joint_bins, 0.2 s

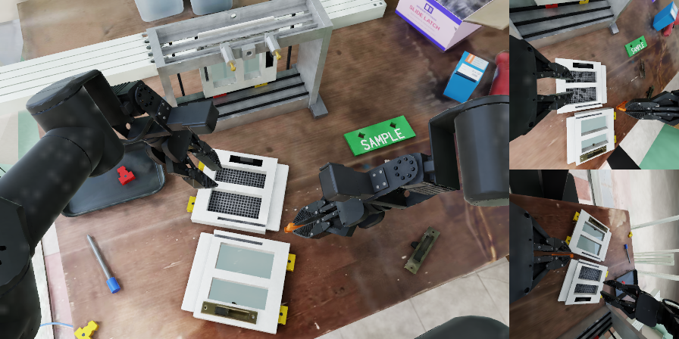R joints -99 -70 124 -130 -58 27 14, 354 -111 82, 16 59 -79, 98 -22 3, 9. L joints -85 13 -111 -45 36 -11 -69, 513 10 62, -26 -43 -87, -86 51 1, 33. Camera 155 50 783, 42 -15 -89, -34 -94 0

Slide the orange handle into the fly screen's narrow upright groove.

134 133 126 131 121 124 115 0 129 128 130 128 126 129 127 80
